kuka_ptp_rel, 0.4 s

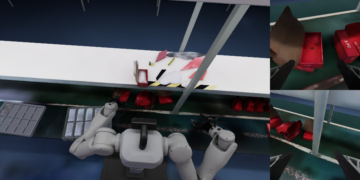R joints -130 -64 168 -130 16 47 82, 257 -399 354, 77 31 -56, 39 -92 3, 82. L joints 98 -48 -76 -120 -51 45 19, 455 185 163, 73 -22 -64, -28 -96 1, 82. Camera -174 42 1321, 54 2 -84, 7 -100 2

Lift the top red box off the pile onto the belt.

L: PTP_REL {A1 -2.16, A2 0.21, A3 4.64, A4 -0.10, A5 -0.95, A6 -1.13, A7 3.72}
